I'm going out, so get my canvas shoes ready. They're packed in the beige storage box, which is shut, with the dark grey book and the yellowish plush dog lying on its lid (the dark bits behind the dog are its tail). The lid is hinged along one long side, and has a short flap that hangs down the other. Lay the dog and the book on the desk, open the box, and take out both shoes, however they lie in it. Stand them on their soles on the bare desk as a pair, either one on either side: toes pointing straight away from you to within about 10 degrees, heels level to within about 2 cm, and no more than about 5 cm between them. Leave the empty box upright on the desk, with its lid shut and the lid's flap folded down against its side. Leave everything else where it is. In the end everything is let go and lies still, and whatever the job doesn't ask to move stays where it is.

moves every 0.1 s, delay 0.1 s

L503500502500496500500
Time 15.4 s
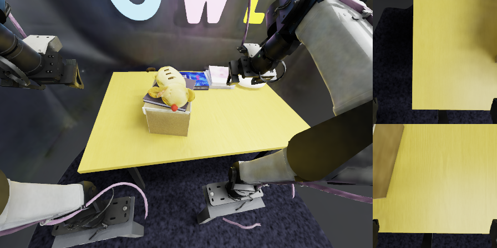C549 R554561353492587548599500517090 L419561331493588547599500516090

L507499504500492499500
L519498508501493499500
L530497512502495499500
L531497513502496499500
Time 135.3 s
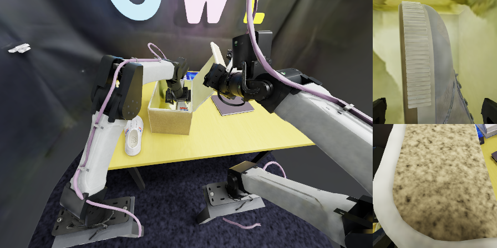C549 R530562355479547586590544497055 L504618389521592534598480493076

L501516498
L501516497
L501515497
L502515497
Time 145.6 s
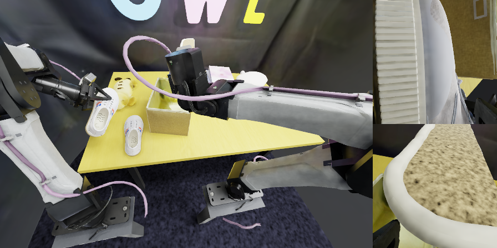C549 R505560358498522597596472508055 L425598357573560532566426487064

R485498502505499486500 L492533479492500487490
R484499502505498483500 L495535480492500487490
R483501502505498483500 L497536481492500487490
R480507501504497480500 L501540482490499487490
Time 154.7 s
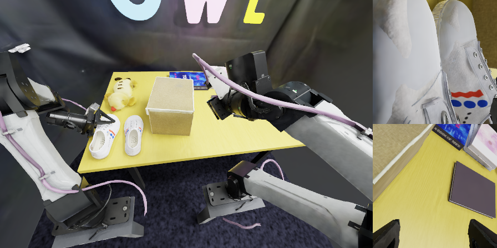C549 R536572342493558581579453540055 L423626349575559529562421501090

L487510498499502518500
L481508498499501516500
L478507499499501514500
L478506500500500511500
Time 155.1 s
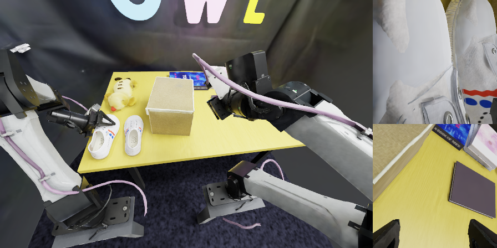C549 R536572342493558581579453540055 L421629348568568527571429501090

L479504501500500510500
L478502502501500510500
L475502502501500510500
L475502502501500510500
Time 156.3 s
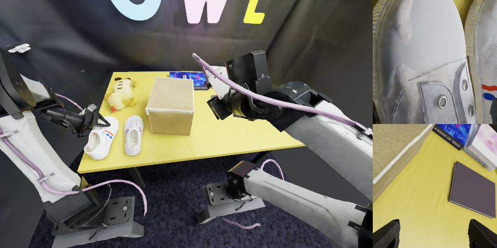C549 R536572342493558581579453540055 L415629347562574526577436502090

L489503501501500505500
L489503501501500505500
L489503502501500505500
L489503502501500505500
L489503501501500505500
L489503501501500505500
L489503501501500505500
L489503501501500505500
L489503501501500505500
L490503502501500504500
L493502502501501503500
L495501503
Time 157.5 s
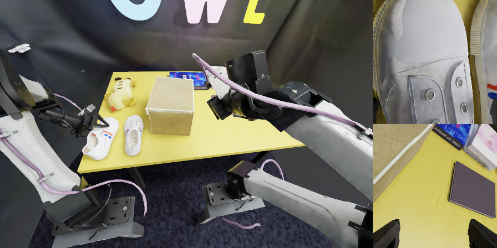C549 R536572342493558581579453540055 L413630347560576526578438502090

L496501502
L496502502
L497502501
L497502501
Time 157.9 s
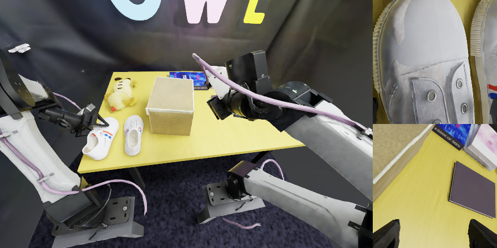C549 R536572342493558581579453540055 L413630348559576526579438501090

L497502500
L498502500
L498503500
L497502500
L499497497498501500500
L501492493496501498500
L496482494495500499500
L491474495495500500500
L488462495496500504500
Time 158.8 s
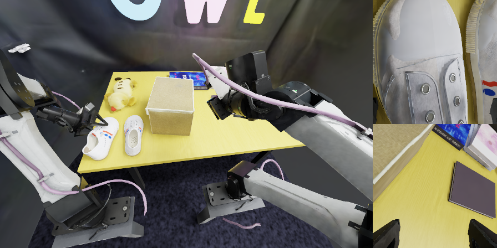C549 R536572342493558581579453540055 L412627347560576524578437503090

L489454494497500507500
L496443490497500510500
L500436488497501513500
L502433488497500514500
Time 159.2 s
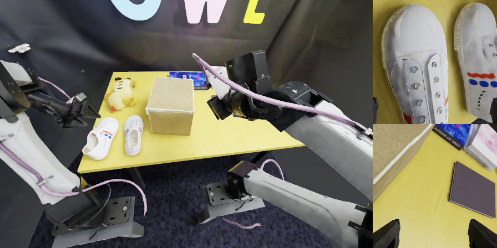C549 R536572342493558581579453540055 L408613347554580525583444502090

L502435489497500515500
L505450490496500512500
L506465491495500509500
L505484491494499505500
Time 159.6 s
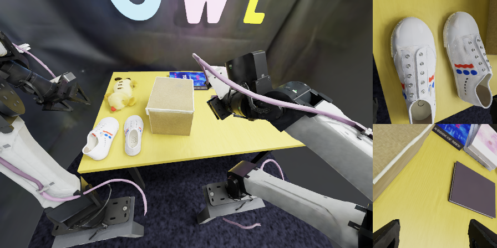C549 R536572342493558581579453540055 L407592346541587527590457500090

L503494494495499502500
L502498496496499501500
L501498499
L500498501
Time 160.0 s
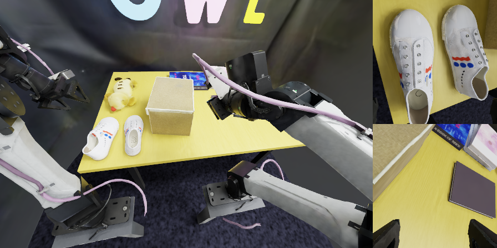C549 R536572342493558581579453540055 L408590343540589524591458502090

L500498502
L500499502
L500499502
L500499502
L500498502
L500499502
L500499502
L501499502
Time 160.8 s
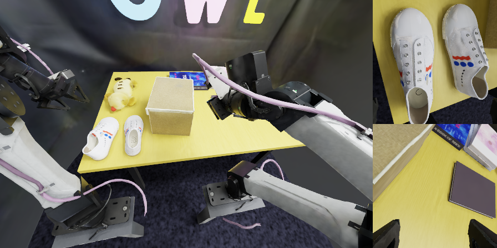C549 R536572342493558581579453540055 L408589343540589523591459503090

L501499502
L501499502
L501499502
L501499502
L501499502
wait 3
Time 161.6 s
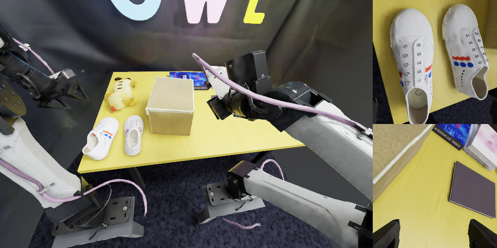C549 R536572342493558581579453540055 L409589344539589523591459503090

hold
hold
hold
hold
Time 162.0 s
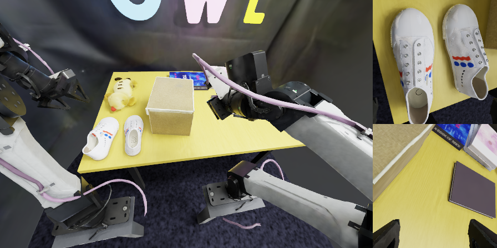C549 R536572342493558581579453540055 L409589344539589523591460503090

hold
hold
hold
hold
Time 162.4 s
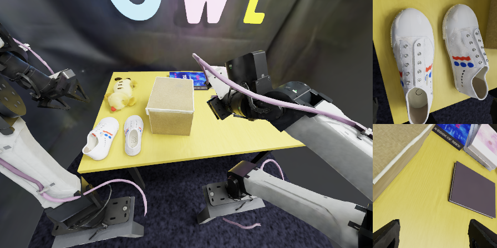C549 R536572342493558581579453540055 L409589344539589523591460503090

hold
hold
hold
hold
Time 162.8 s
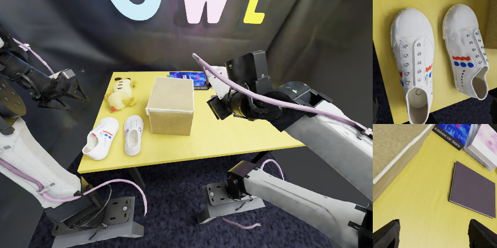C549 R536572342493558581579453540055 L409589344539589523591460503090

done
